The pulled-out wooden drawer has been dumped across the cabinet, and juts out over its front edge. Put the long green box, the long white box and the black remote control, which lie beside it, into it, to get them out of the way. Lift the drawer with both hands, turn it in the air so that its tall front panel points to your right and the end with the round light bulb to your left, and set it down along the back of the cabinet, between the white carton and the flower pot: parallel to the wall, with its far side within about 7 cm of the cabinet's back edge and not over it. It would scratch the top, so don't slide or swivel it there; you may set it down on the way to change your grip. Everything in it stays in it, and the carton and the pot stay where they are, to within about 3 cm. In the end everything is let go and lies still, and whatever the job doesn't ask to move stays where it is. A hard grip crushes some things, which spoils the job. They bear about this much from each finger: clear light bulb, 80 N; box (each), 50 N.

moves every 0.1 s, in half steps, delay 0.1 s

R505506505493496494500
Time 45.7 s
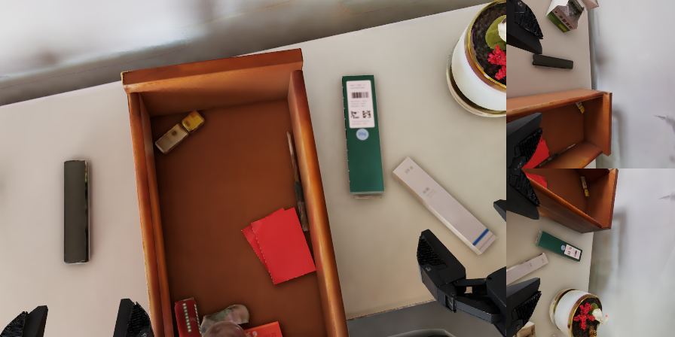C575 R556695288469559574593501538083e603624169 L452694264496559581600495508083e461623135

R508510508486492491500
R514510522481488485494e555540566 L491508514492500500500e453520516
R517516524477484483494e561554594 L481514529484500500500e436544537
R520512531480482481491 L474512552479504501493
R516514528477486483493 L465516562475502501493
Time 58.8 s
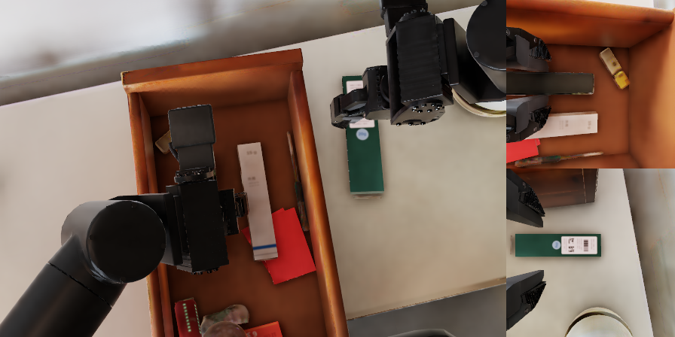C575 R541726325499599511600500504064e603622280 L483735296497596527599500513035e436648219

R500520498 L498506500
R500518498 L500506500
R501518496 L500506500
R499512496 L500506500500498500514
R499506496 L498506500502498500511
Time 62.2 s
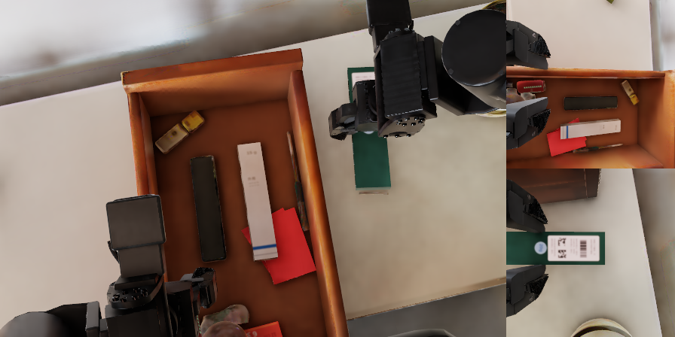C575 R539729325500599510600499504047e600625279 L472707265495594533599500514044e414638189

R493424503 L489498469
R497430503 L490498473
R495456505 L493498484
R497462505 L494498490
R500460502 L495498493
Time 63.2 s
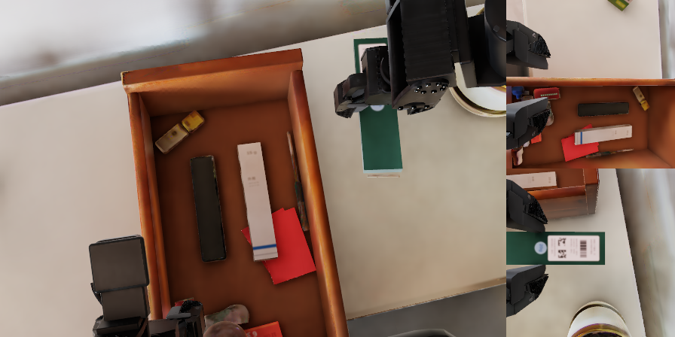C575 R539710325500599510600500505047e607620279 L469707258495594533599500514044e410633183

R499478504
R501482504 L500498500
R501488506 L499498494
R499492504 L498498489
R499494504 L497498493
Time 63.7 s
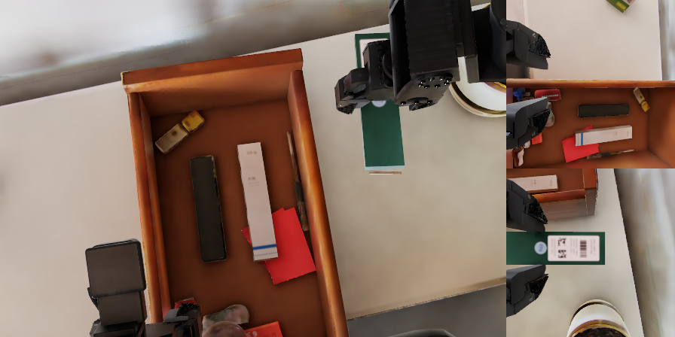C575 R539708325499599510600500505047e608619279 L469707257495594533599500514044e409631183

R499494504
R501494504
R502496502
hold
hold
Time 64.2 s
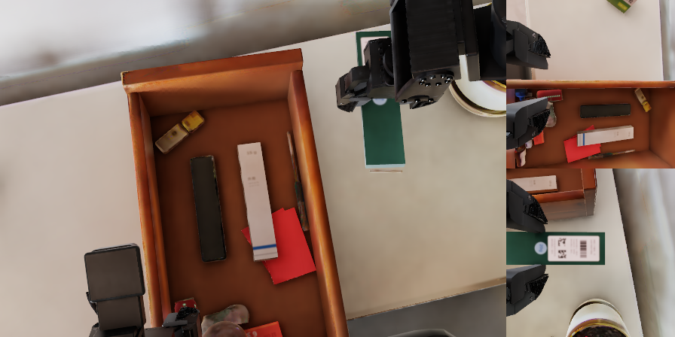C575 R539707325500599511600500504046e606620279 L468706257495594533599500514044e409631183

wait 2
R478500487500502500490
R457500474500504500490
R436502459
R436504455498502502490
R436504455498504500490
R462506469
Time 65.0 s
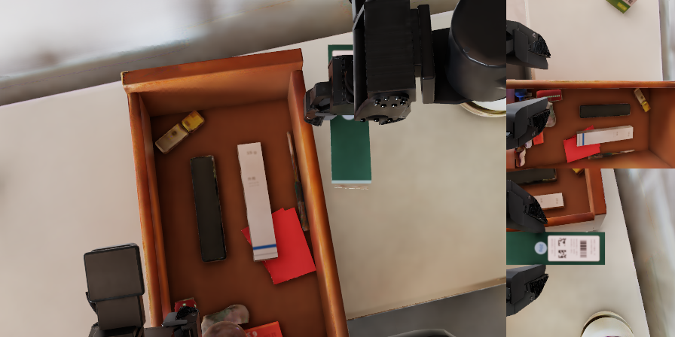C575 R525706317500599510600500500046e601623280 L468706257495594533599500514044e408631183

R460504468500502502490e480502508
R452504467e471504510
R434502456500500500490
R460502470
R462504471500502500490
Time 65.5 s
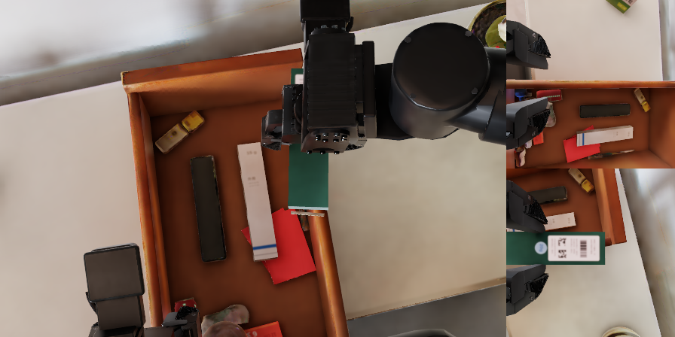C575 R514706310499599511600501498045e594626281 L468706257495594533599500514044e408631183

R451504464e461504508
R433504452498502502490e450504511
R461502475
R465506476500502500490
R452514467
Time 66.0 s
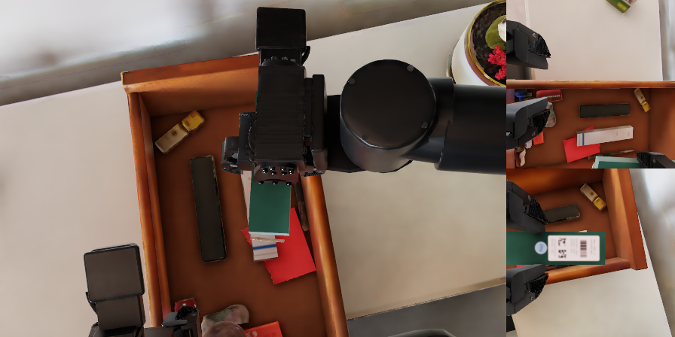C575 R501707303500599511600501494045e585628282 L468706257495594533599500514044e408631183

R435516452500502500490e442506503
R465514472e464490512
R482532488
R481556492500502498490
R478566479
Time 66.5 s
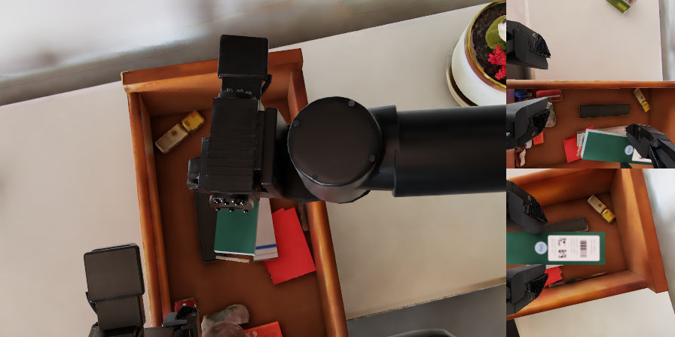C575 R492715296500599511600501492045e576630281 L468706257495594533599500514044e408631183

R489570485
R499576496
R505576497e478512489
R505560495e482508490
R505546495
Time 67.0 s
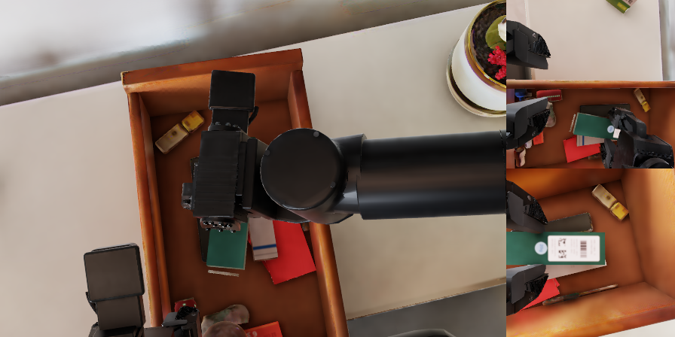C575 R491731296501599510600500492045e570633278 L468706257495594533599500514044e408631183

R500526498500500500514
R501514494500500500514
R499502496500500500511
R499496496500500500505
R499470496
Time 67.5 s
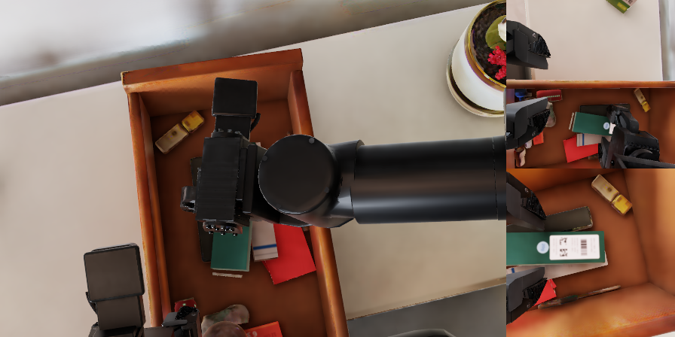C575 R492733295501599510600500492058e570633278 L468706257495594533599500514044e408631183

R498446498
R496414501487498503500
R496392499472498504500
R522400538474494504500
R546420560477486503500
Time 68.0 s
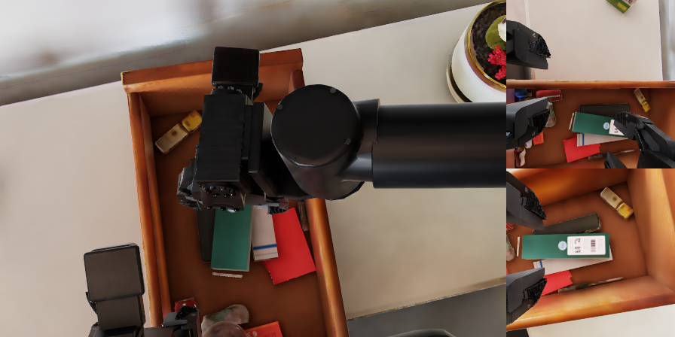C575 R495711296500600491600500497058e575625284 L468706257495594533599500514044e408631183

R563460568486486499493e527442537
R556484562492488500493e514452528
R556500550495488497494
R543504538497492497500
R532502530496494499494
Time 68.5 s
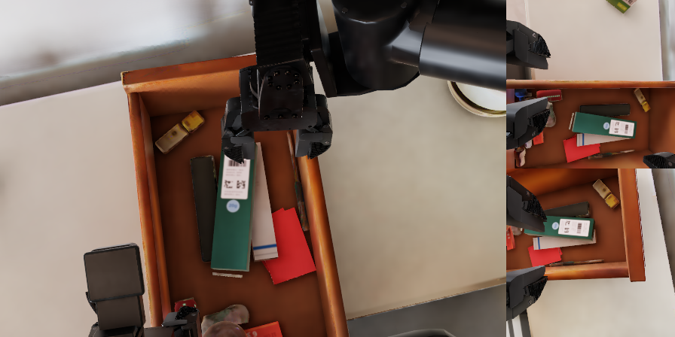C575 R507707308501599484600500507051e579616290 L468706257495594533599500514044e408631183

R531502526496494499495
R529502525496494499500
R522502519496494499500
R517502516
R512502511498498500500
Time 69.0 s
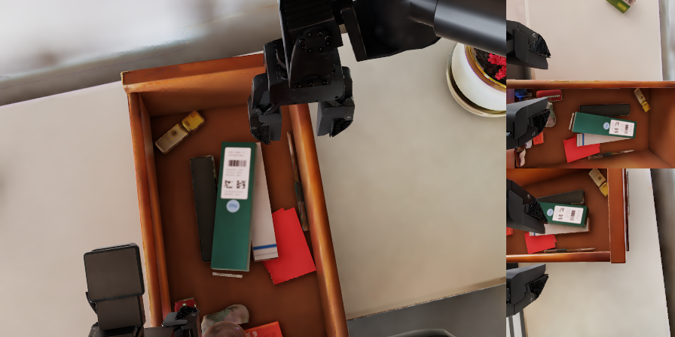C575 R513706314502598481599500512047e578614291 L468706257495594533599500514044e408631183

R510502509e492488506
R510502509498496500500e492488506
R512502511
R510504509498496500500
R507504506
